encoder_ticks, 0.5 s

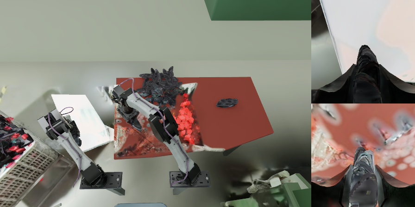R joints 43 133 116 -63 -2 2, 329 89 52, 10 14 -99, 66 -75 -4, 37. L joints 42 156 95 -17 6 11, 337 521 -201, 21 6 -98, 51 -86 6, 38. Camera -141 -41 969, 54 -2 -84, -2 -100 1
2540,3565,3366,1334,2028,2073,37,2526,3822,3125,1851,2112,2170,38

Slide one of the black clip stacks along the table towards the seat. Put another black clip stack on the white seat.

2553,3583,3329,1405,2057,2095,0,2535,3892,3191,1882,2107,2159,0
